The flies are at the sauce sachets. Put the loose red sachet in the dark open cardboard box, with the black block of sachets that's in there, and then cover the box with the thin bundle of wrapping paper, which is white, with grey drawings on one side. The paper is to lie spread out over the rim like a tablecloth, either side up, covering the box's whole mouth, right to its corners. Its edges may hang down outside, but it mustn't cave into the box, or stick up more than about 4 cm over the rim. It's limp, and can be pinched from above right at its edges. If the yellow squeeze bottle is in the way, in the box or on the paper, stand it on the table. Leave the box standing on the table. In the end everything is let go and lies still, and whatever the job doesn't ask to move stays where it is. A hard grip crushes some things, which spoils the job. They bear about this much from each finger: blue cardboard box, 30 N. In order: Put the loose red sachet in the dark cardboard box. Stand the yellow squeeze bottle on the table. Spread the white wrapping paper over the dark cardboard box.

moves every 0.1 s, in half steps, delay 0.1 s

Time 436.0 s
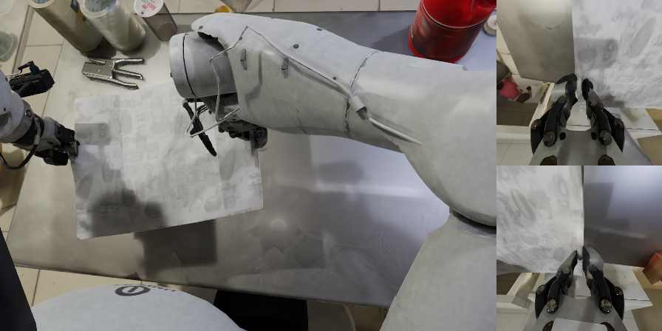C571 R472664311499600500600501509009e536576271 L384665308500600500599499516009e346555257

R441516522500488498492 L441514483500486500492
R452538513500492498492 L452534487500490500492
R461554507 L461548493
R478562501e466526514 L476556495
R492556500e478518509 L489552496
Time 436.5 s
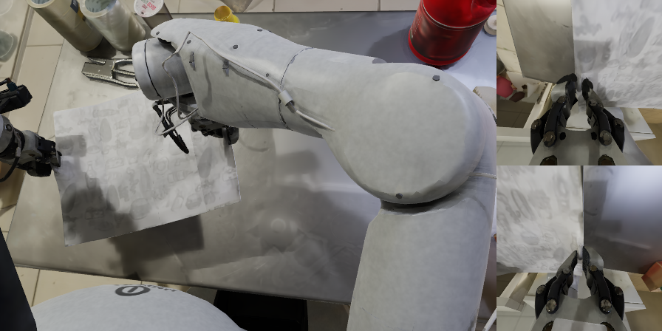C571 R460671315499600500599501516009e523579276 L372672305500600501597499523009e340558253

R502546500 L497544497
R501528498 L500528498
R500524498 L501524498
R500524500 L502522500
R500524500e484498502 L502522500
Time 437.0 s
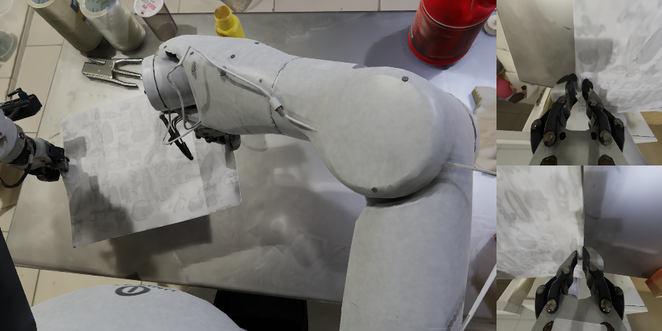C571 R459680315500600500599500515009e520583278 L371681305500600501597500523009e340562257

R500520500e482492500 L502518500
R500514502 L502514500
R500512500 L502514500
R500514500 L502514500
R500516498 L504514499
